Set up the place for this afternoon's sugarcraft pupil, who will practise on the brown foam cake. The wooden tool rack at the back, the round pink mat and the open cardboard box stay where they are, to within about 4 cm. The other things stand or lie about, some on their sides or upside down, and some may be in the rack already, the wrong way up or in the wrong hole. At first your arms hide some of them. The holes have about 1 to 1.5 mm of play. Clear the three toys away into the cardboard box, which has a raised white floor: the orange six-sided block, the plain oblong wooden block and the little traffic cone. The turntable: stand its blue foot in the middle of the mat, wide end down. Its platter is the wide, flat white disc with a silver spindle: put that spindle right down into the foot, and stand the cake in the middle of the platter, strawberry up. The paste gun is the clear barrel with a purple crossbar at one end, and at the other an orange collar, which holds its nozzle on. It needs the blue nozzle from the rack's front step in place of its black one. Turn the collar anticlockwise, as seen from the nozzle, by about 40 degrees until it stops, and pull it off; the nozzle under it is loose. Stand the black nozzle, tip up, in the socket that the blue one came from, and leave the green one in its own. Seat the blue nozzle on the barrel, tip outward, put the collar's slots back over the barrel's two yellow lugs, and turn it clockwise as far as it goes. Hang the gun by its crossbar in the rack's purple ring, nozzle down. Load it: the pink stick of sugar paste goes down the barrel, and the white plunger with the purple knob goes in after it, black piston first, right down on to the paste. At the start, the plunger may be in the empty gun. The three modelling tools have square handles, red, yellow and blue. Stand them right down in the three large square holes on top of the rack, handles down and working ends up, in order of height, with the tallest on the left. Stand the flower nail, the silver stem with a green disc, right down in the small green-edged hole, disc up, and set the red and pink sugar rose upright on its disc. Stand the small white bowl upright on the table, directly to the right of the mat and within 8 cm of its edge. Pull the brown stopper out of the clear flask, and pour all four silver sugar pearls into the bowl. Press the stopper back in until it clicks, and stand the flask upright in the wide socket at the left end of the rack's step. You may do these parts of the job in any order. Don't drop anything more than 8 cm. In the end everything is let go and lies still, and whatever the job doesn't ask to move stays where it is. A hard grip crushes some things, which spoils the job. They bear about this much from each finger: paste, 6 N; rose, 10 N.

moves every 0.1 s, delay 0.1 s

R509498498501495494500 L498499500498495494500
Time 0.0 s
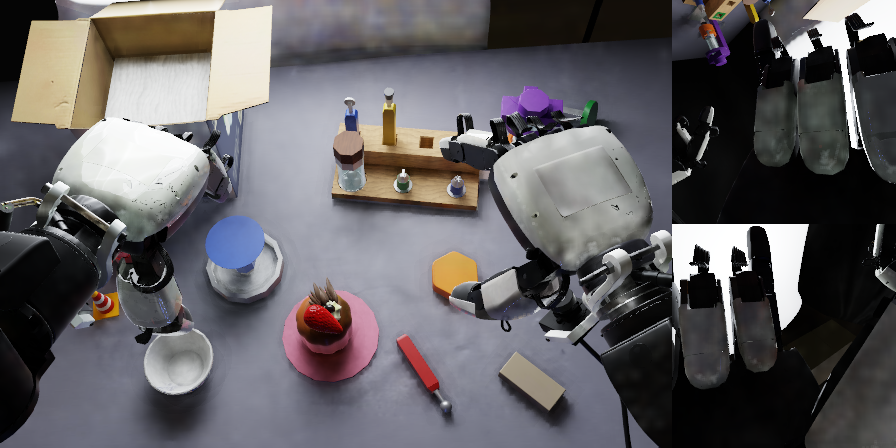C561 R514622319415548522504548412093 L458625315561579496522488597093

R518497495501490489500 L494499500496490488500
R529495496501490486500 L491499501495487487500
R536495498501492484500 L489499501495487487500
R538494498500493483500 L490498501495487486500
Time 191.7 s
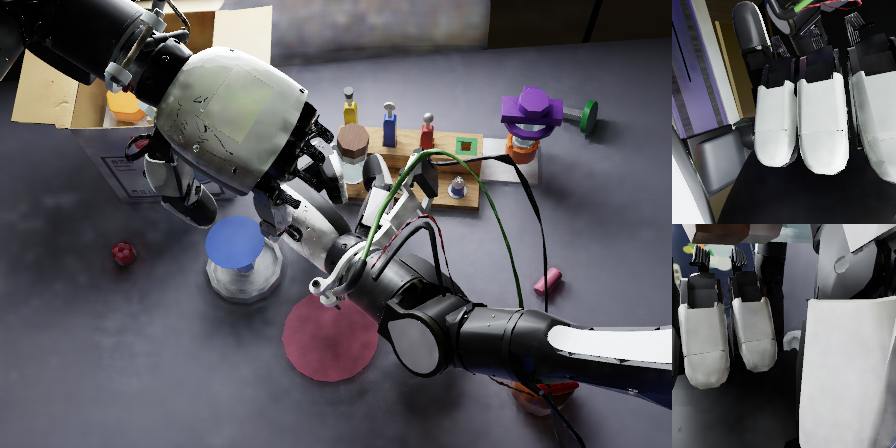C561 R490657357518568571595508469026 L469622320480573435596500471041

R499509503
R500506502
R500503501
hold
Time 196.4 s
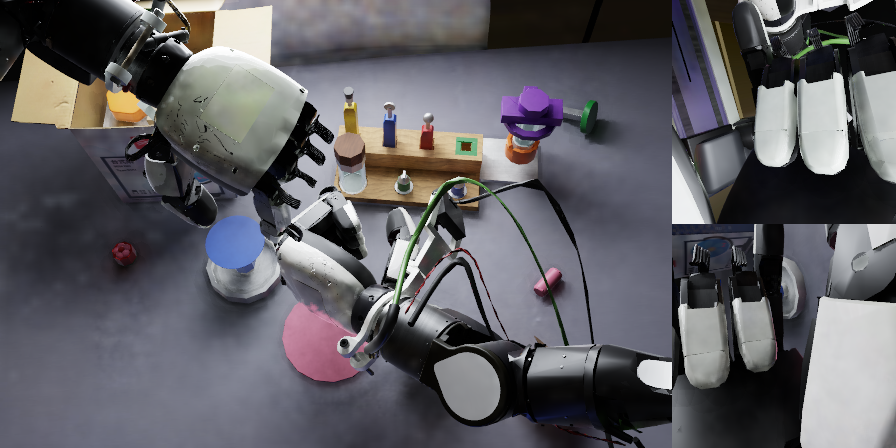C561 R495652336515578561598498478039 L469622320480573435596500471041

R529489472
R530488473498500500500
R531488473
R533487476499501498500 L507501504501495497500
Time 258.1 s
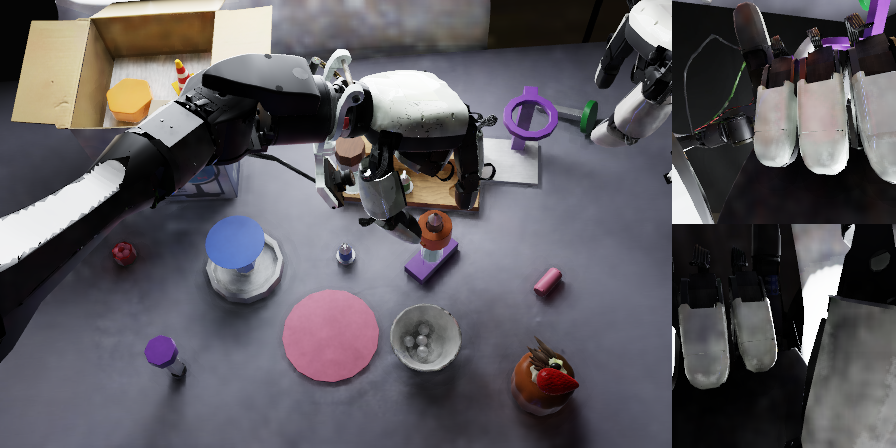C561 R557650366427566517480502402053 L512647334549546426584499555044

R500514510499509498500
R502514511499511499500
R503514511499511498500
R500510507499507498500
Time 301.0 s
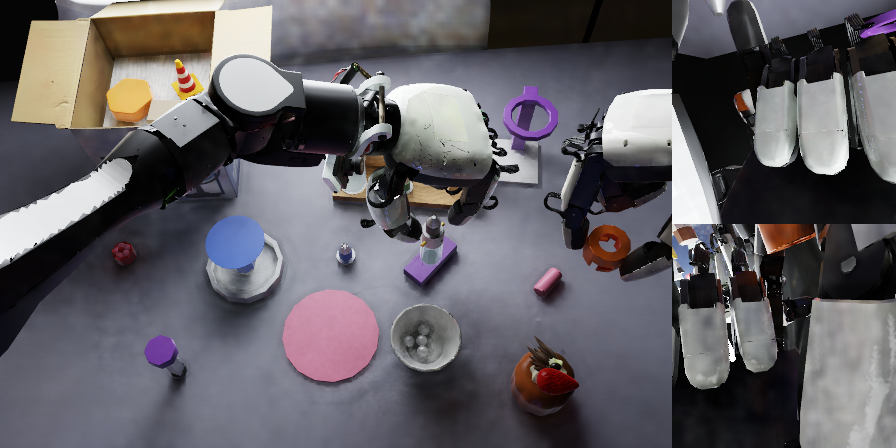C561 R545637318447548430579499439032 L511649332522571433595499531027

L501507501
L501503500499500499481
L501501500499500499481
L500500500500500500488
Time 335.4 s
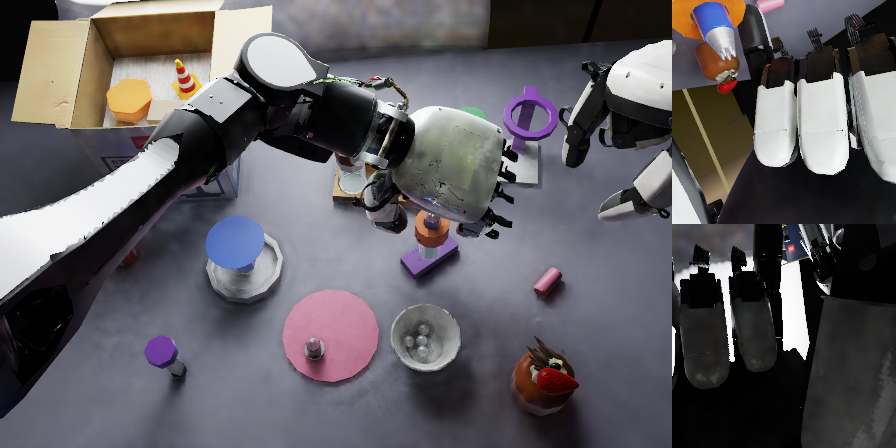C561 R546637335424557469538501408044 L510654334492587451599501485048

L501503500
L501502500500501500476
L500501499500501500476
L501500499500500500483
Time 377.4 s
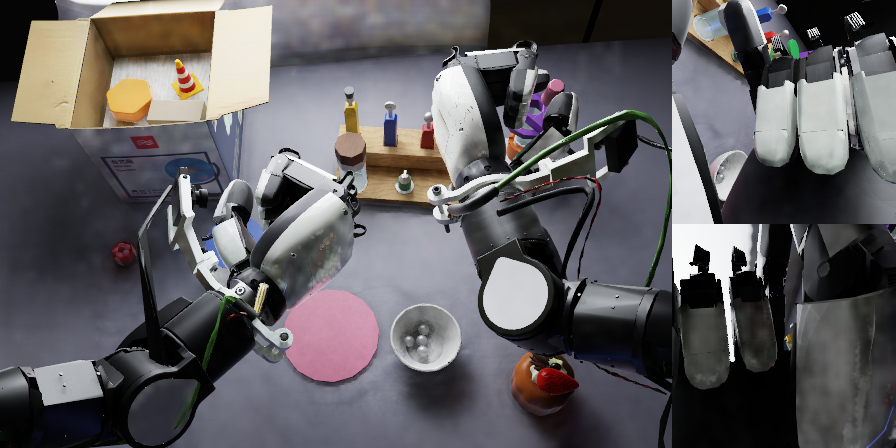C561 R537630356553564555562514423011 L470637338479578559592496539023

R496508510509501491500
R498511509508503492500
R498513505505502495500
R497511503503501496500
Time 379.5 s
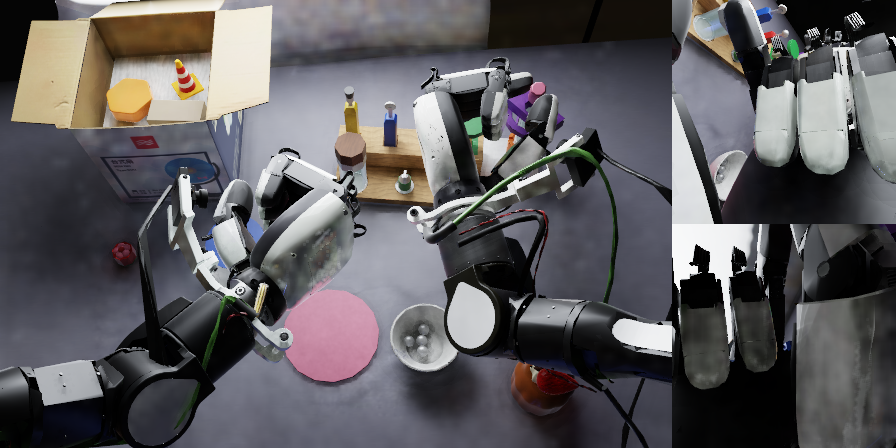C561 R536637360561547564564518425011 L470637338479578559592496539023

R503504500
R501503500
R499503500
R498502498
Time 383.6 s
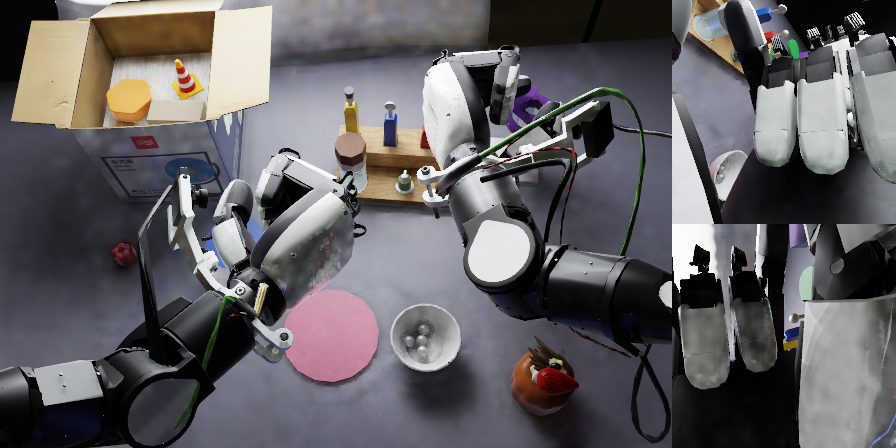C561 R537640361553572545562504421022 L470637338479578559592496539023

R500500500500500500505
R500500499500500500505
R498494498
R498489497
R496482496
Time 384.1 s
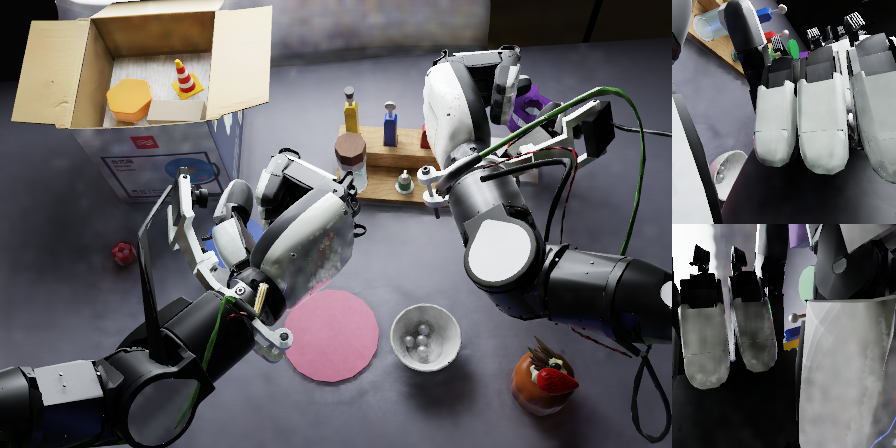C561 R536639361553572545562504421024 L470637338479578559592496539023

R495478496
R497485498
R499493499
hold
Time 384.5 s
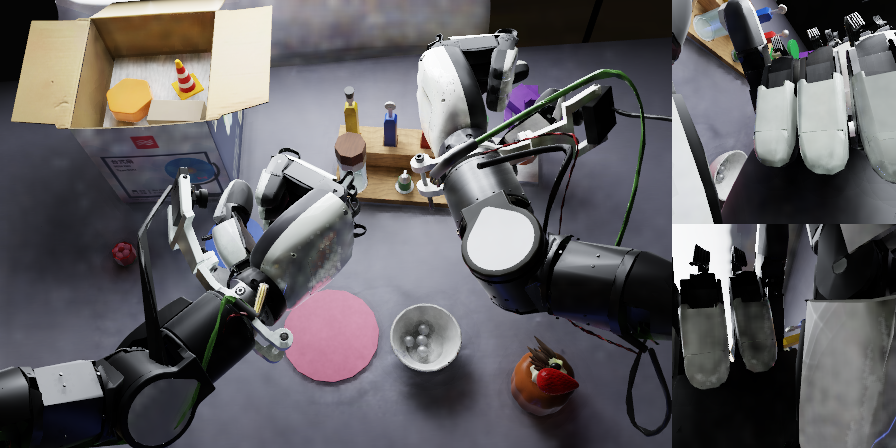C561 R535633360552572546562504422024 L470637338479578559592496539023

hold
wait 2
L499492505495498495500
L499483510490496491500
L498473515490494489500
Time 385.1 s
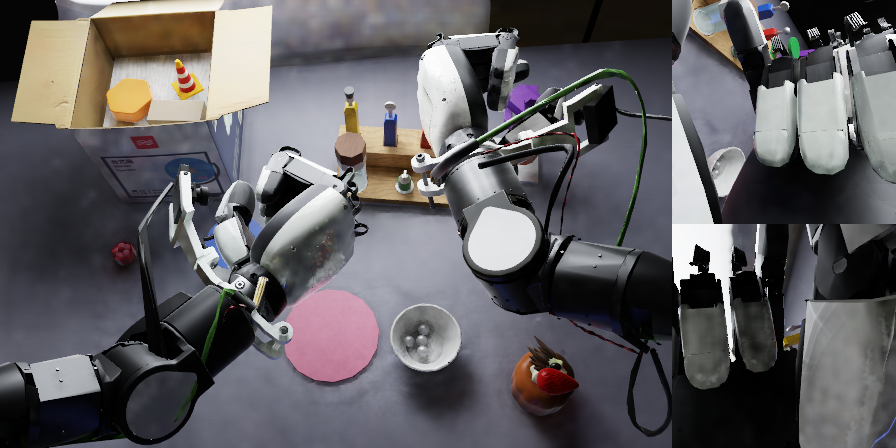C561 R535633360552572546562505422024 L471636338481582554592495540023

L498473515489494488500
L500476513488495488500
L500477513488496488500
L500477514488495488500
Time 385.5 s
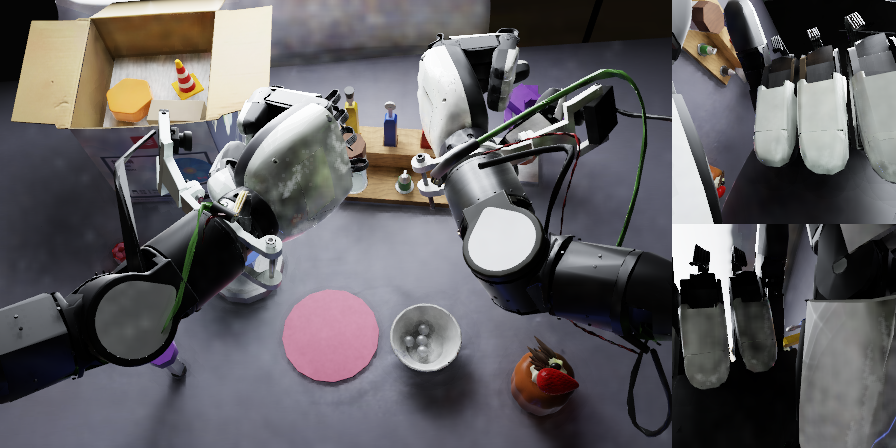C561 R535633360552572546562505422024 L471626343491592538587488548023

L500477514488494487500
R487502492495498503500 L502480512487494486500
R474504485489496507500 L502481512487495486500
R471501486491495507500 L502484510489495487500
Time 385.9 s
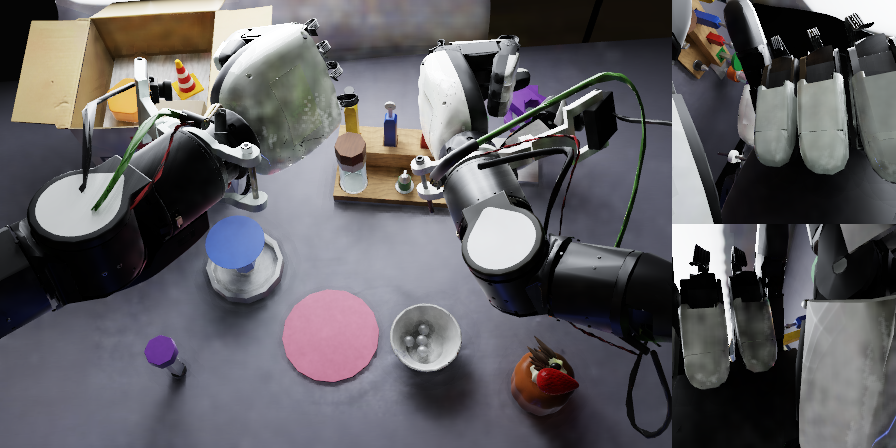C561 R534635358551576540561501421024 L470619348499597526582486555023

R468497486492494508505 L503482510488495486500
R467501482489494508505 L503480511488495486500
R472501485491495507505 L501486509489495489500
R469499486492494507507 L501486509490495490500
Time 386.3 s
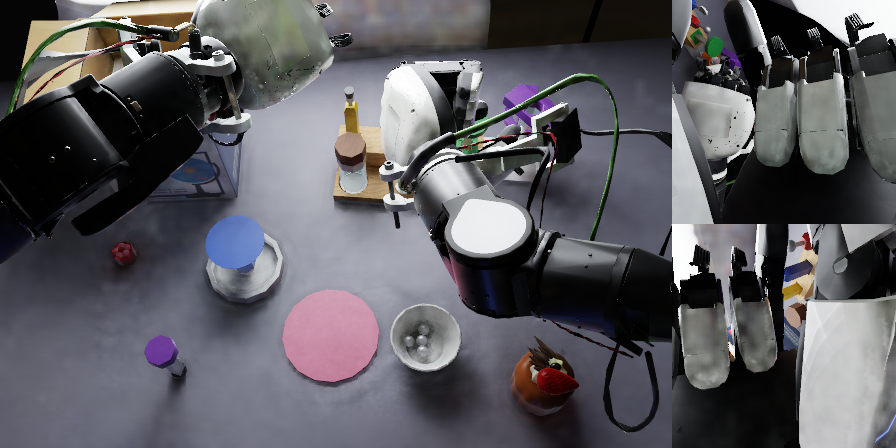C561 R524637352540586531566496425025 L471612352512598513577482561023

R467501483490494508506 L500485510490496491500
R471500486492495507505 L500486509492496492500
R470499486492495507506 L500493505496497495500
R468501484489495508506 L499499502
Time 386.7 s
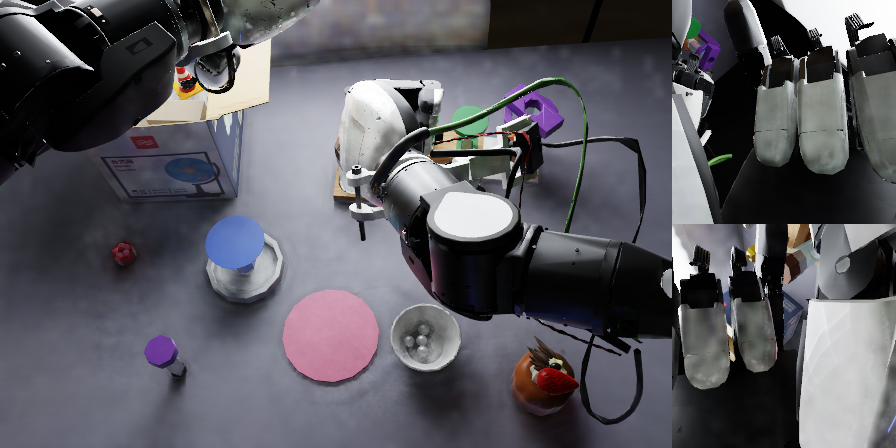C561 R513638346530593521571494429027 L471606355523597503572481567023

R472500487491495507506
R470499488492495508508
R469501485490495508507
R474501488492495506506
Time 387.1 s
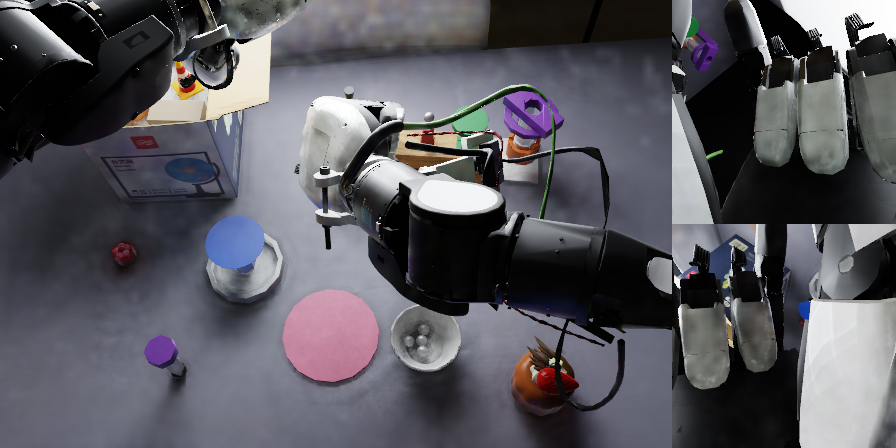C561 R503640339519598508575491435029 L471606355523597502571482568023

R471500488492495507507
R468502484489495508506
R473501487492496507505
R471500488492496507506
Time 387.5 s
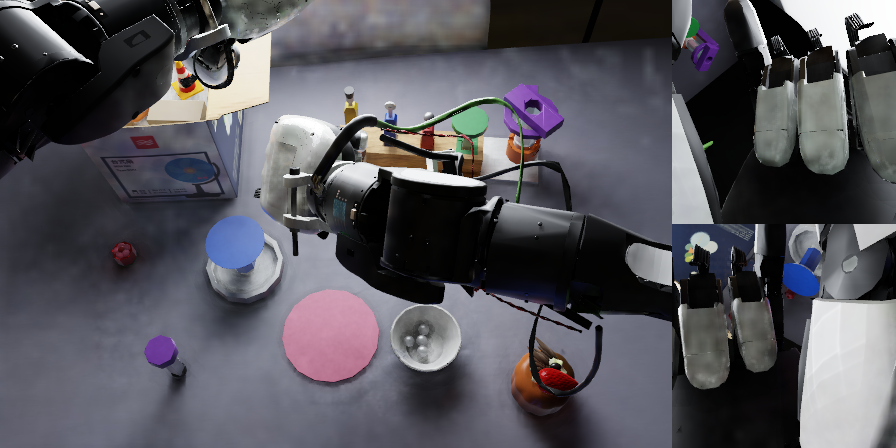C561 R492642333509599494580489441032 L471606355523597502571482568023

R469502485489495508506
R473501488492496507506
R472501489492496507508
R470504484489495508507
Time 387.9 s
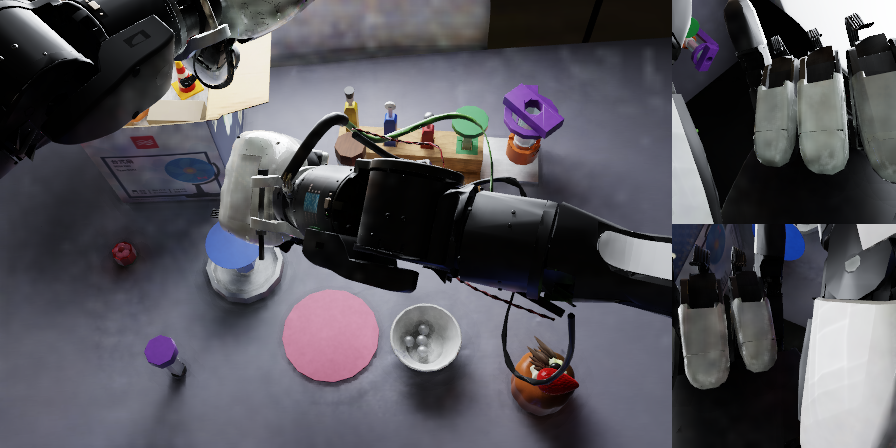C561 R483643327500598481584490447034 L471606355523597502571482568023

R473503488491496507506
R472503488492496507505
R470504485490496507505
R474504487491497506505
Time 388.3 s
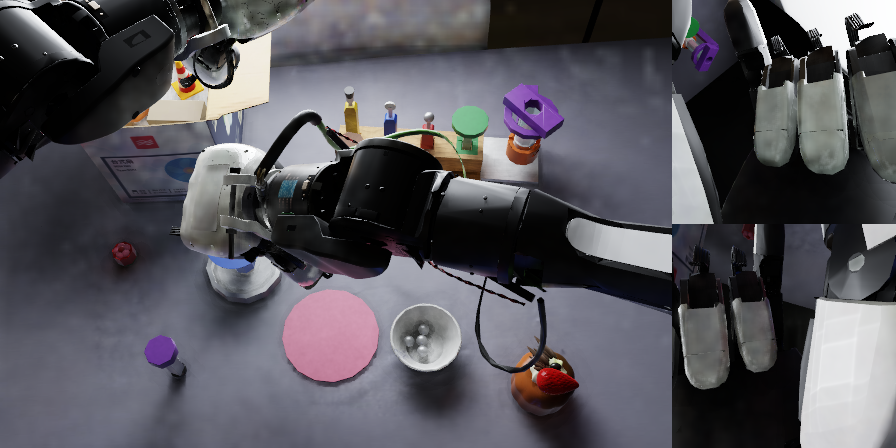C561 R472645321491594467588491453037 L471606355523597502571482568023

R472504487491496506500
R469505485489495508500
R474505488491497506500
R475505488491497506500
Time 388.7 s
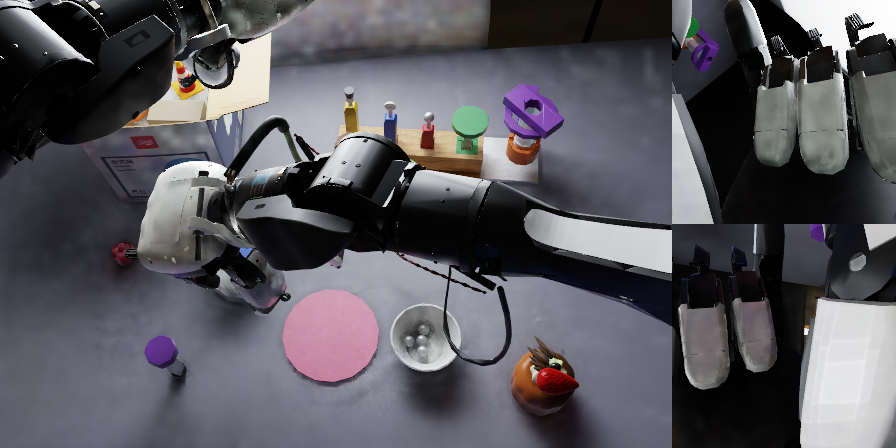C561 R462646315485587453591494460038 L471606355523597502571482568023

R474505486491496506500
R475506488491497506500
R484505493495498503500
R488504495496499502500
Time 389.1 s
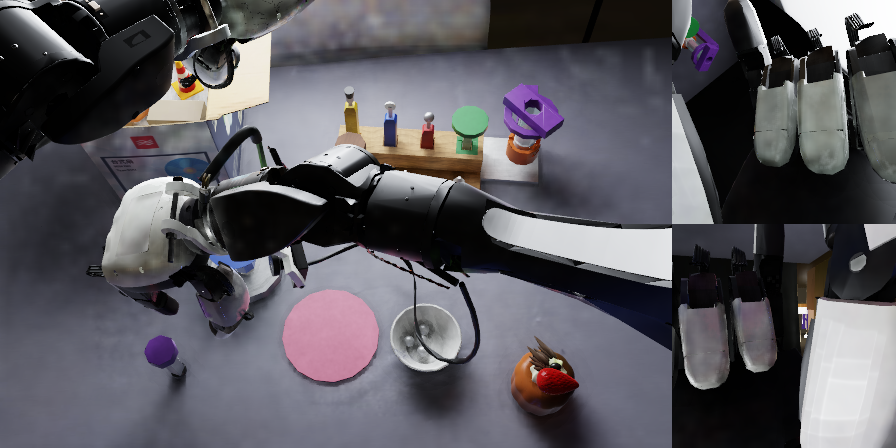C561 R453647310480579442593498465038 L471606355523597502571482568023

R487503494496499503500
R487503494496499503500
R489503494497498502500
R491503496497498501500
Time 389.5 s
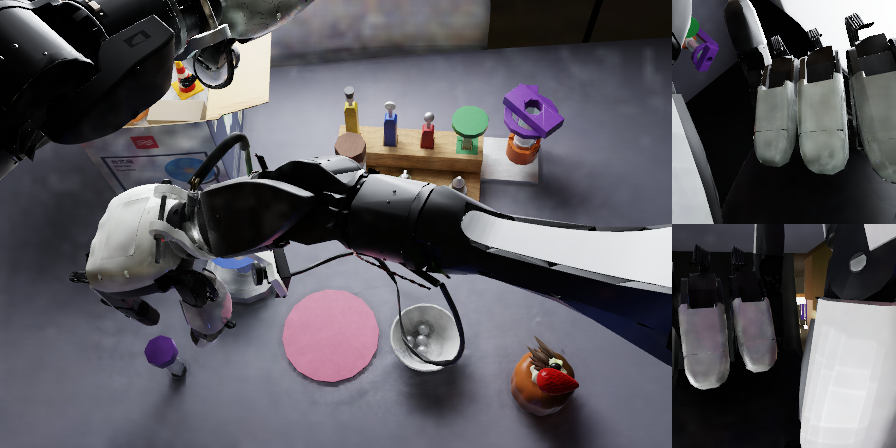C561 R448648308477575437594500466038 L471606355523597502571482568023

R492502497497499501500
R492502497498499501500
R492502496498499502500
R492502495497499502500
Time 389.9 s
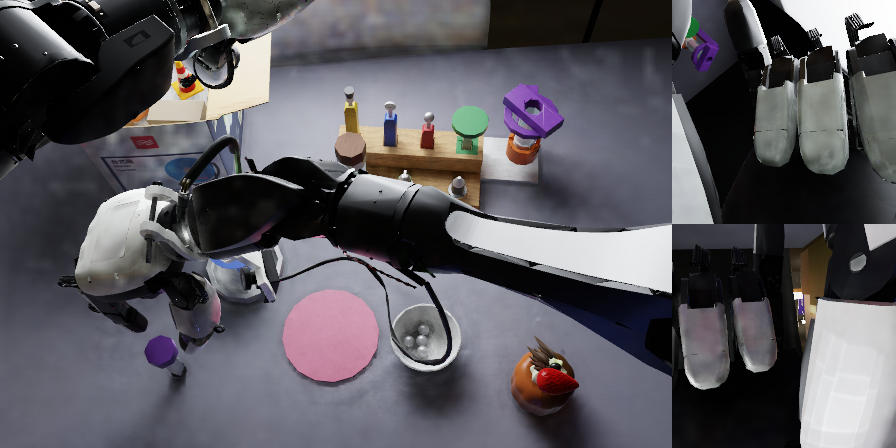C561 R446649306477572434595501467038 L471606355523597502571482568023

R495502497
R498501499
hold
hold
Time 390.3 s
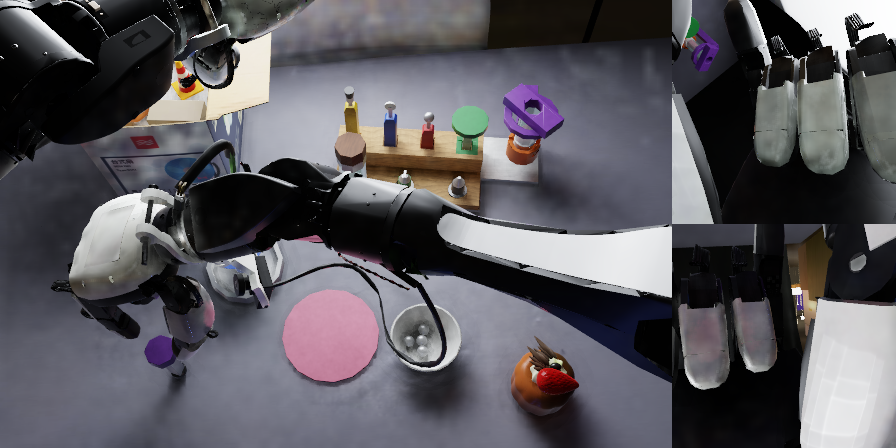C561 R444649305476570432595501468038 L471606355523597502571482568023

R499507499
R498513498
R498518496500499500500
R498519495
R498512497
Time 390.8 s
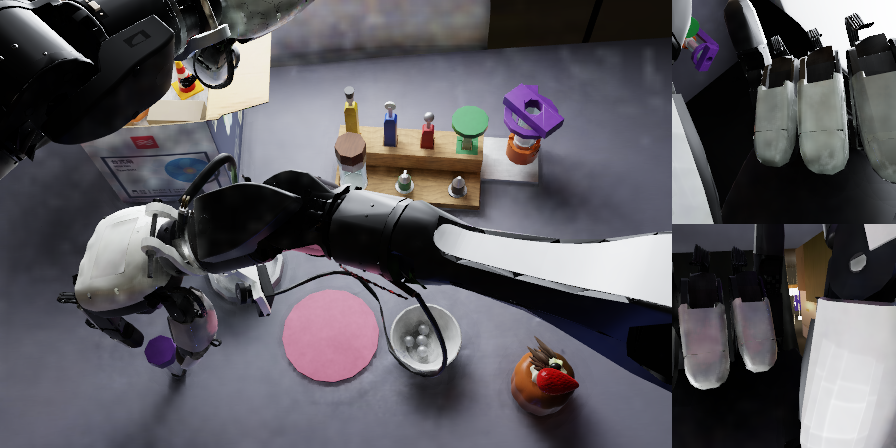C561 R444654304477570432595501470038 L471606355523597502571482568023

R499507498
R499504499
R499502500500500500476
R498500500500500500476
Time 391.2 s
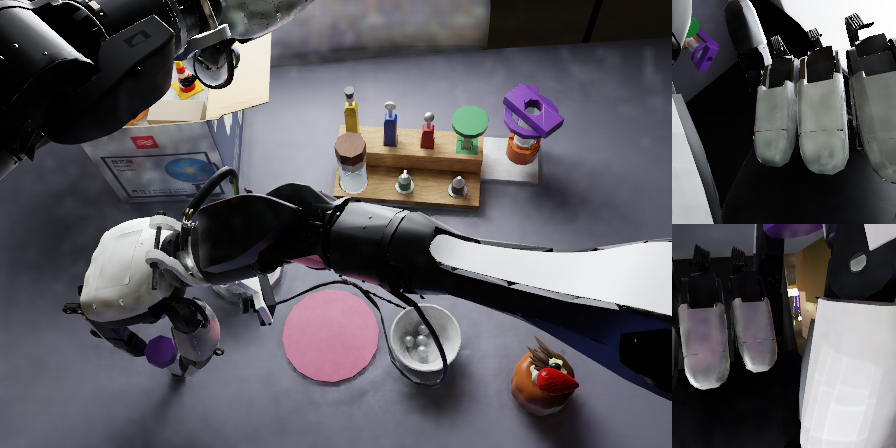C561 R444657304478570432595501470036 L471606355523597502571482568023

R499500500500500500484
R499500500501500500493
R499500500501500500493
R499500500500500500494
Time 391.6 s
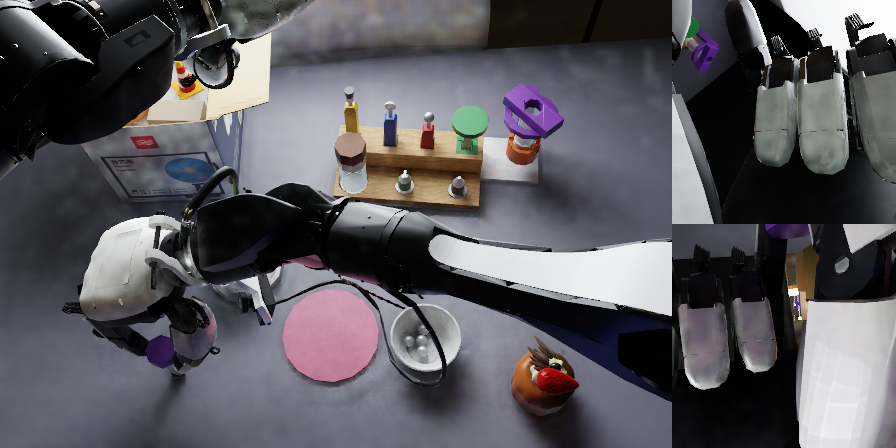C561 R444657304477570432595501469026 L471606355523597502571482568024

R499496499500500500504
R499492499
R500486500
R500479501
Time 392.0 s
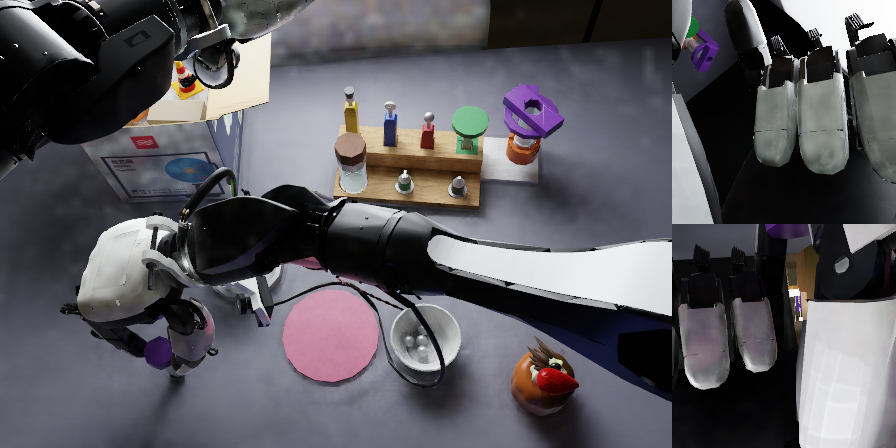C561 R444656303477570432595500469026 L471606355523597502571482568024

R500484502
R500492502
R501498501
hold
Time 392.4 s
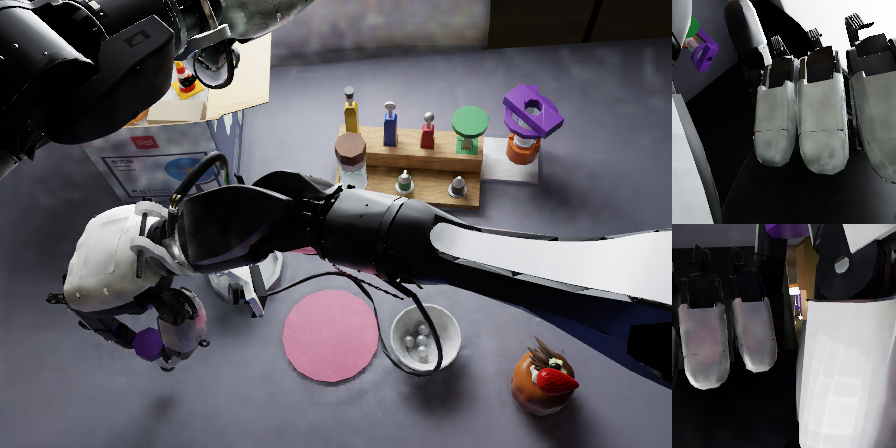C561 R443651304477570433595502469026 L471606355523597502571482568024

hold
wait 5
R512495508
R523489516
R530487522
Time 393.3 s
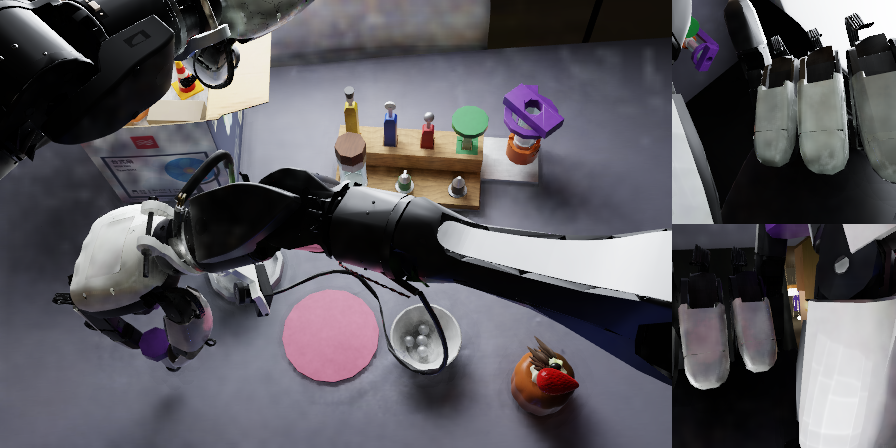C561 R446650304478570432596501470026 L471606355523597502571482568024

R532486526501506500500
R533487525502510500500
R532488523502510500500
R532488521502510501500
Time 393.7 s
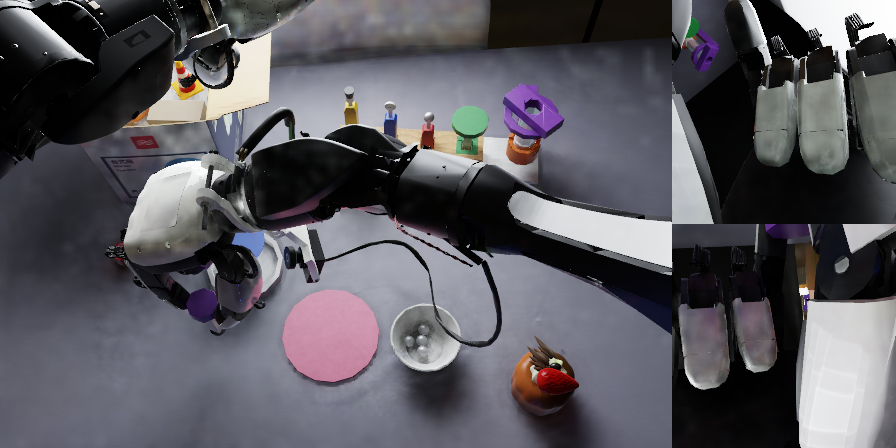C561 R457646312473570434593501463026 L471606355523597502571482568024

R532488523502511501500
R533488524502512500500
R534489524502512500500
R533488523502511500500
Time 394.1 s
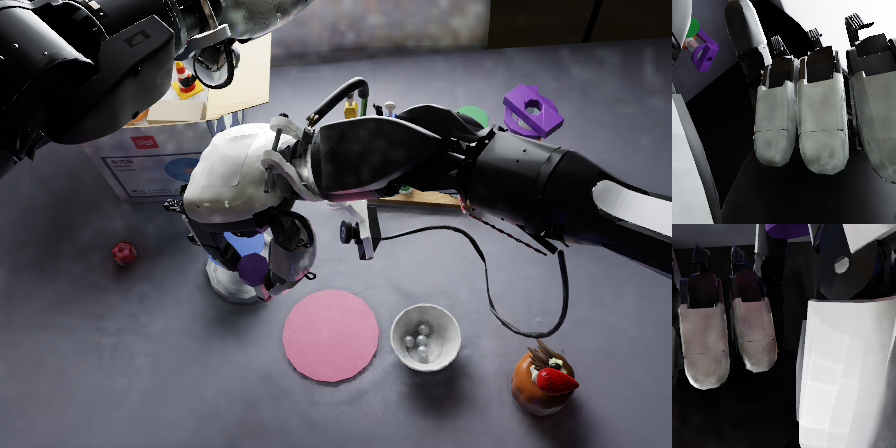C561 R469642319465571440587501450026 L471606355523597502571482568024

R533489522502510500500
R533489523502510500500
R533489523502511500500
R532489522502511500500
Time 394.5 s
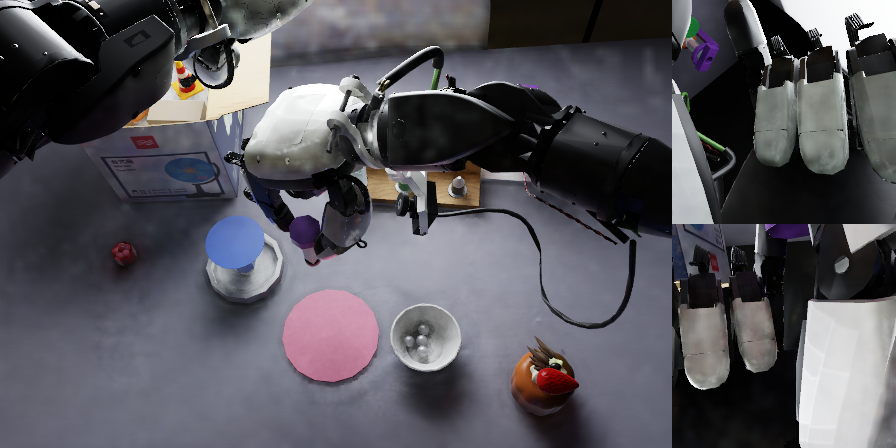C561 R481639326457573446579502439026 L471606355523597502571482568024

R532489522502510501500
R533489523502510501500
R533490523502510500500
R534490523503511500500
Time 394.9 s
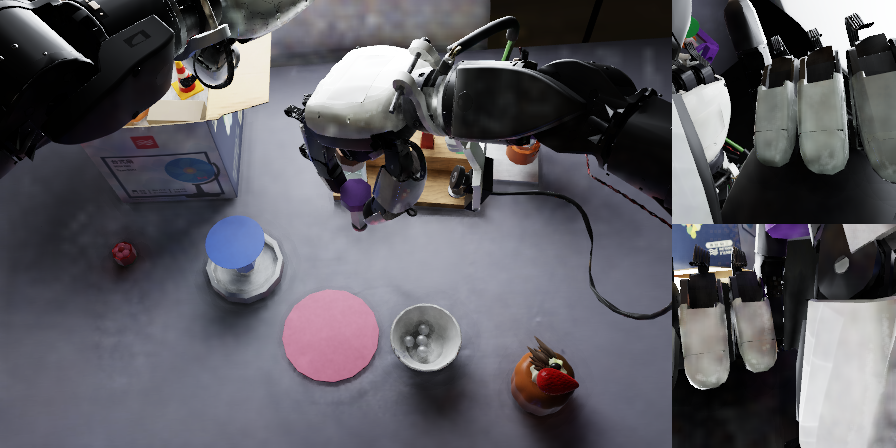C561 R493635334451574453571503430026 L471606355523597502571482568024

R534490523502511500500
R534489523502511500500
R533489523502511500500
R533489523502511500500
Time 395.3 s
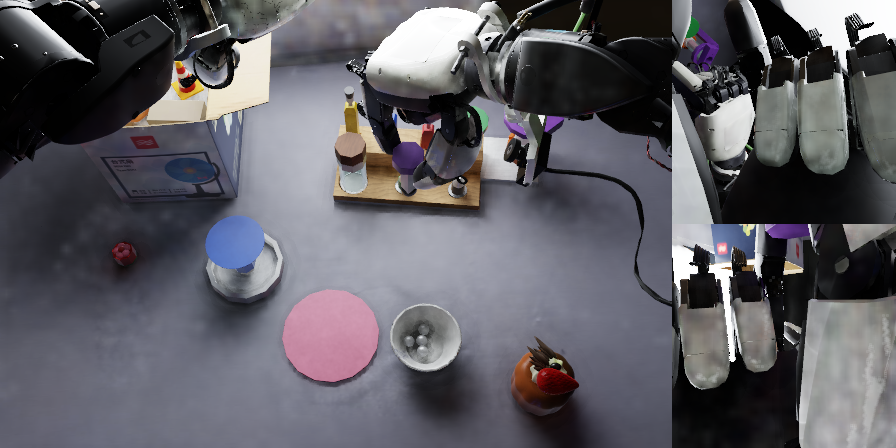C561 R505632341446575462561504421026 L471606355523597502571482568024

R533490523502511500500
R533490523502512500500
R534490523502513500500
R533489522503513501500
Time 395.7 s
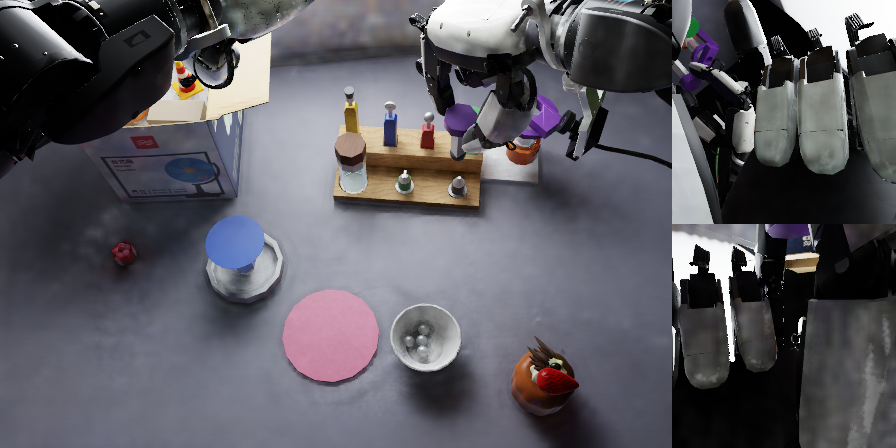C561 R517629349441576472548505413026 L471606355523597502571482568024

R530490521502508501500
R526492518501504500500
R523493516500503500500
R518495512
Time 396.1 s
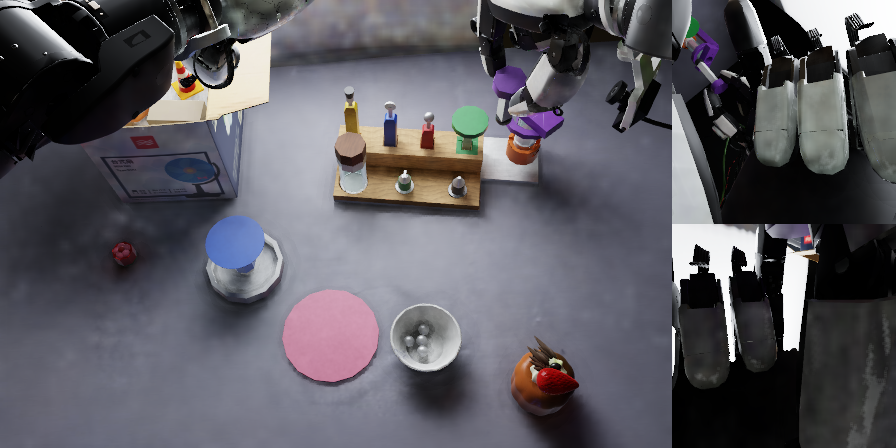C561 R528625355439577480540508409026 L471606355523597502571482568024

R514496510
R511496508500502500500
R507499507
R504502505
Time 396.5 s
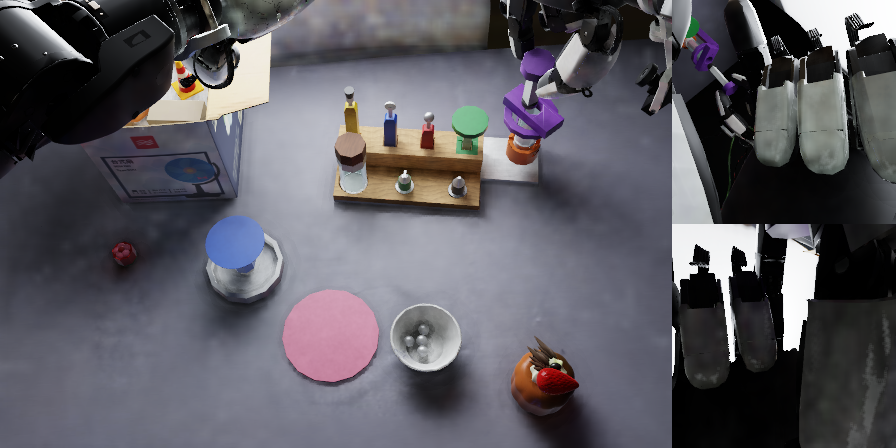C561 R534624359439577481538508408026 L471606355523597502571482568024

R505504504
R505505504
R505505505
R503504504
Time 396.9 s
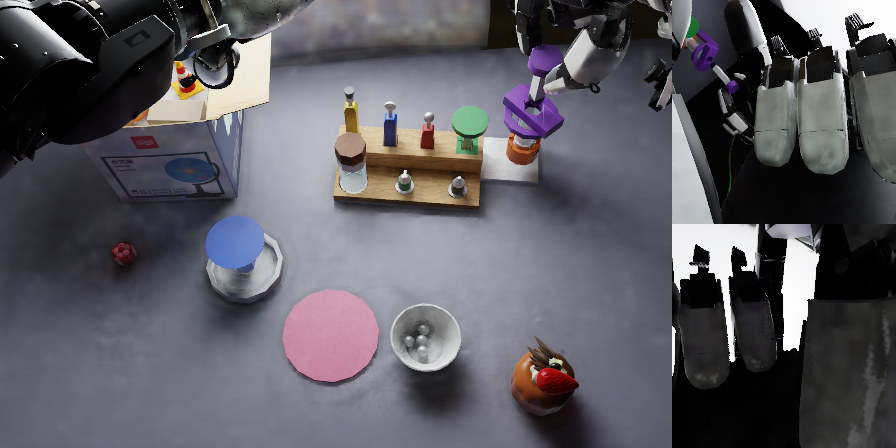C561 R536625360438576482538508408026 L471606355523597502571482568024

R501503502
hold
hold
hold
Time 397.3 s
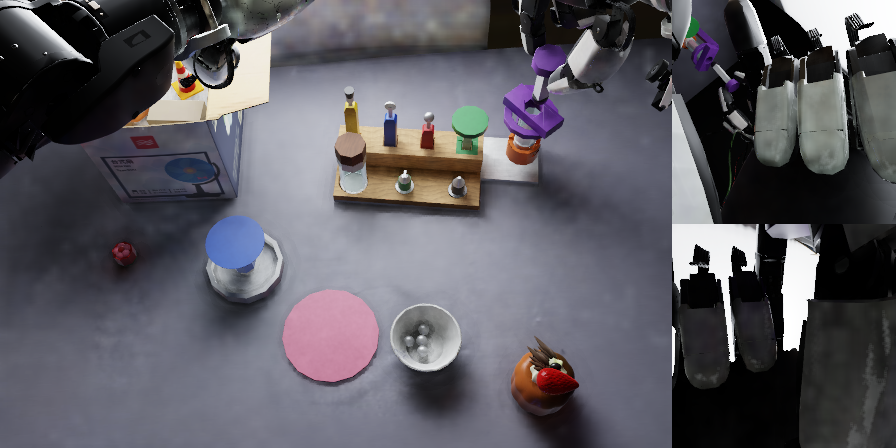C561 R537626361438576481538508408026 L471606355523597502571482568024

hold
R499504500
R498507500501500501500
R499507500
R501506500
R500504498
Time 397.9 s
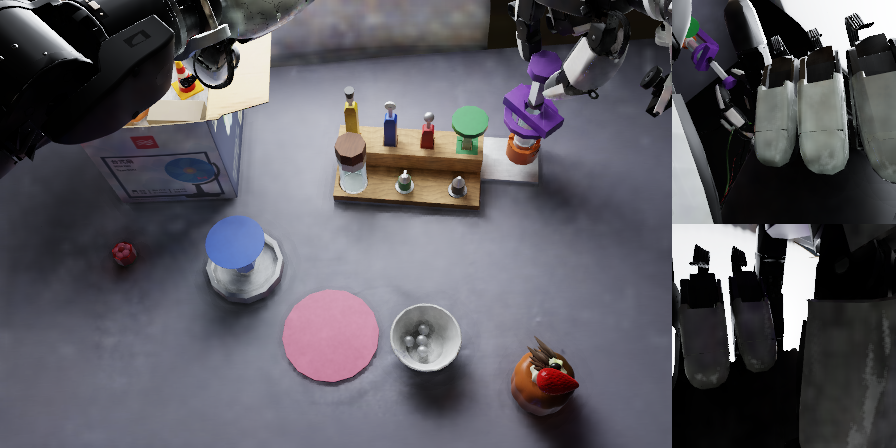C561 R536628361438576482538509408026 L471606355523597502571482568024

R499503496
R499501495
R499501496
R501501499497500502500
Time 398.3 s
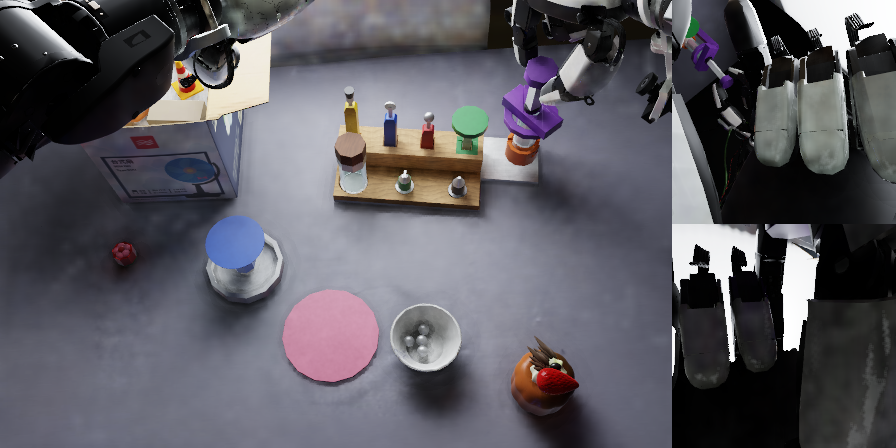C561 R535629360438576482538509408026 L471606355523597502571482568024

R501500502495500503500
R503501504494500502500
R502501505494500501500
R502502505495500501500
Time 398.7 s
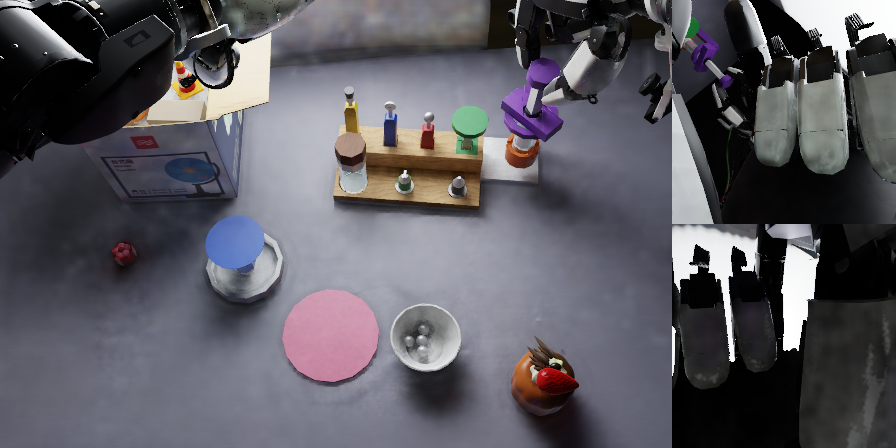C561 R536629360435573477538504407026 L471606355523597502571482568024

R501503504496500502500
R501503503496500501500
R501504503496500501500
R500502503
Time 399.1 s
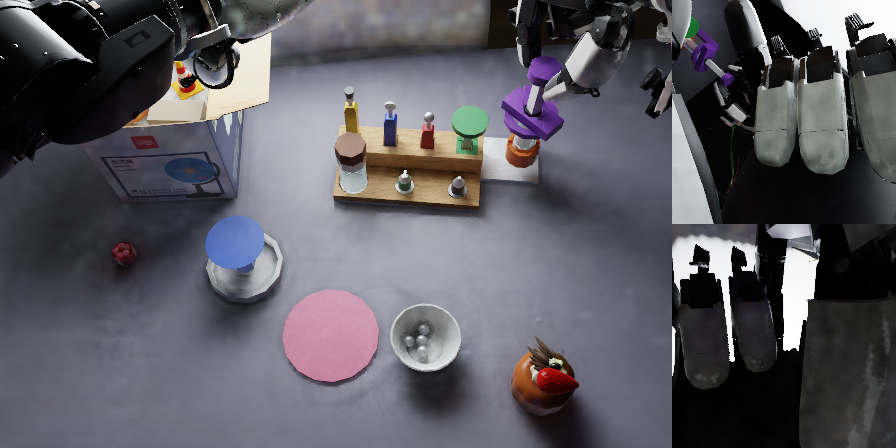C561 R537630361434570473538500407026 L471606355523597502571482568024

R501501502
hold
hold
hold
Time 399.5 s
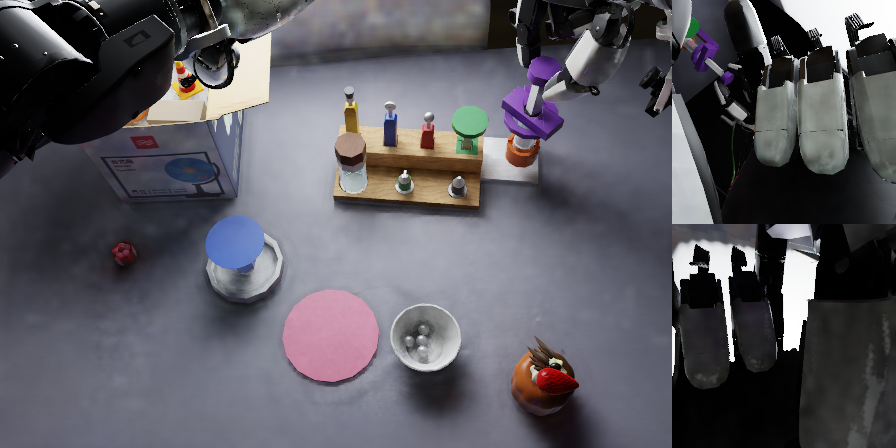C561 R537630362433569472538499407026 L471606355523597502571482568024

R499504500 L494508489498496497500
R499507499 L487515478497492494500
R499510498 L482518474498492496500
R499510498 L479519474499492496505
R499511498 L481520473498491495505
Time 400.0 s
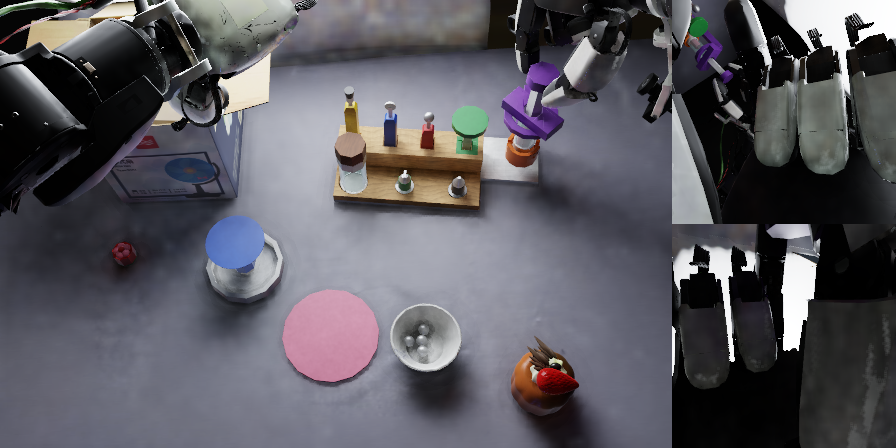C561 R537633361433569472538499407026 L467612348532595499561480576024

R499510499 L482518476499492496505
R499509499 L481519478499492497506
R500508499 L479521478498491496505
R500506499 L480518481498493497505
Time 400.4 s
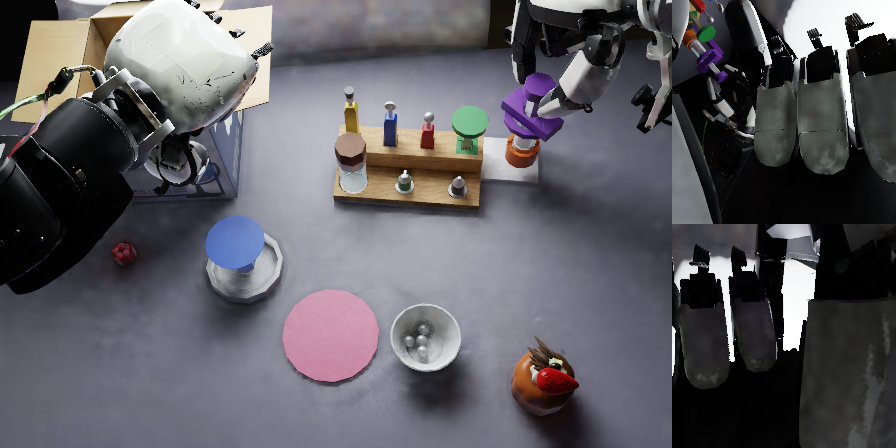C561 R536636361434569472538499408026 L460620339543590500548478585025

R500504500500500500521 L478519483498492497506
R500502500500500500521 L477523483497489495506
R500501500500501500513 L479520486498492498505
R500500500500501500509 L478520488498492497506
